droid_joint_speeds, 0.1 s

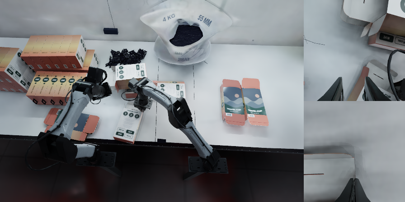R joints 48 148 137 -82 -9 61, 300 70 35, -15 7 -99, -23 -97 -3, 2. L joints -10 75 71 -57 -3 -32, 314 266 209, 49 -3 -87, 33 -92 22, 25. Camera -171 -16 987, 49 3 -87, 5 -100 -1

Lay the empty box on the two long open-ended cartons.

[-0.08, -0.61, -0.51, -0.08, 0.01, -0.10, 1.00, 0.00, 0.00, 0.00, 0.00, 0.00, 0.00, 0.74]
